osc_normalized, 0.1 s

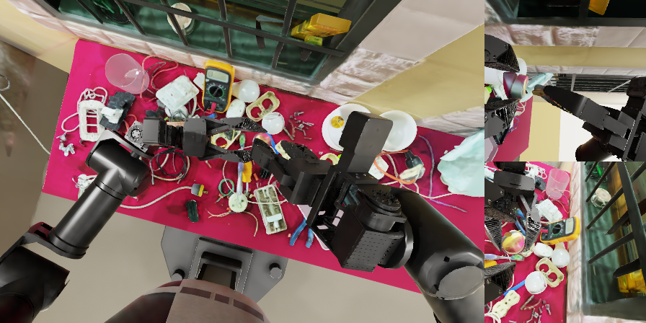R 352 -35 236, 37 48 -80, 19 -88 -44, 55. L 354 -19 195, 20 -98 7, -98 -20 1, 36. Camera 307 1 760, -1 2 -100, 25 -97 -2

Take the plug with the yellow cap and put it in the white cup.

[0.004, 0.011, -0.023, 0.000, 0.000, 0.000, -0.23, 0.000, 0.000, 0.000, 0.000, 0.000, 0.000, 1.00]
